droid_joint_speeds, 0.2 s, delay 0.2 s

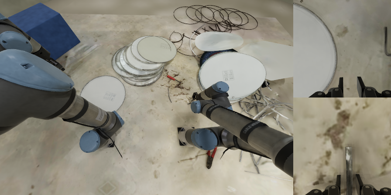R joints -86 -84 -151 -36 90 78, 291 -442 14, 0 0 -100, -96 -28 0, 26. L joints -45 -102 -92 -76 90 -105, 494 638 236, 0 0 -100, 50 86 0, 25. Camera 65 21 772, 34 -3 -94, -2 -100 2

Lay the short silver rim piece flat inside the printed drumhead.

[0.00, 0.01, 0.00, -0.01, 0.00, 0.00, 1.00, 0.00, 0.00, 0.00, 0.00, 0.00, 0.00, 0.70]
